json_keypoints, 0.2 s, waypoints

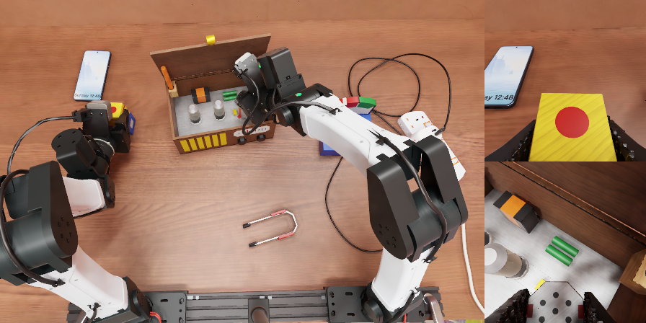R 462 9 95, 49 44 -75, 67 -74 1, 39. L 437 320 72, 94 -8 -34, -8 -100 0, 42. Camera 65 30 792, 32 -1 -95, -3 -100 0
{"right": {"points": [403.0, -43.5, 184.6, 442.5, 31.2, 94.5, 482.1, -12.3, 95.0]}, "left": {"points": [325.0, 329.9, 113.1, 434.8, 289.4, 72.2, 440.0, 351.2, 72.0]}}

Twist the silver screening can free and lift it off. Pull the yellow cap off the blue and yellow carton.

{"right": {"points": [402.0, -45.9, 202.6, 445.3, 28.6, 114.9, 481.3, -10.1, 115.8]}, "left": {"points": [325.4, 330.1, 113.6, 435.2, 293.4, 72.0, 439.9, 347.6, 72.0]}}
